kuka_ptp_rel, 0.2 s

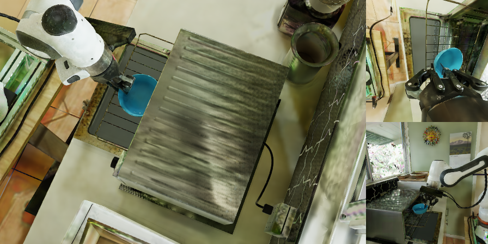R joints -21 -35 46 -143 26 131 90, 427 205 190, 26 3 -97, 96 12 26, 24. Camera 755 -52 1372, -12 21 -97, 88 48 0

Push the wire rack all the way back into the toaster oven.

PTP_REL {A1 4.52, A2 -6.60, A3 -2.56, A4 -3.97, A5 1.84, A6 0.34, A7 0.01}
GRIP(6.9)
